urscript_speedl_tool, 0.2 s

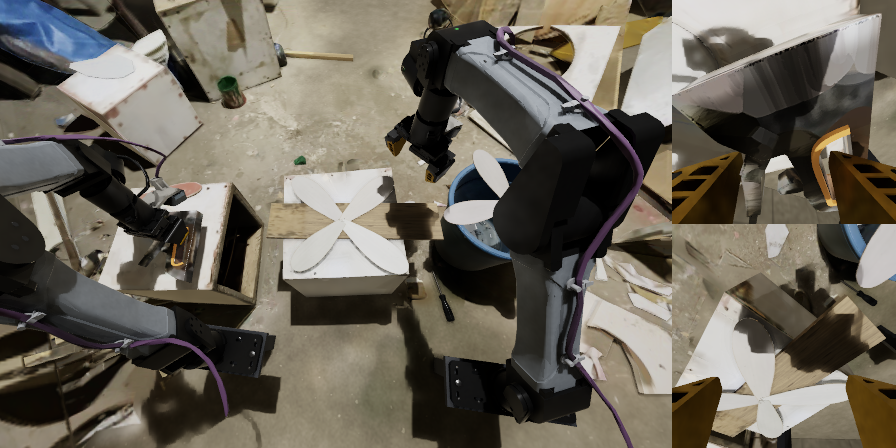R 143 474 349, -4 100 -4, 66 0 -75, 85. L -433 537 211, 7 99 -15, 97 -10 -23, 59. Camera 600, -6 92 40, 100 6 0

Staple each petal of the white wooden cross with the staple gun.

speedl(in_tool([-0.002, -0.001, -0.002, -0.01, 0.00, -0.01]), a=5) # right
rq_move(18) # right
speedl(in_tool([0.005, -0.010, 0.039, 0.02, 0.00, 0.00]), a=5) # left
rq_move(203) # left
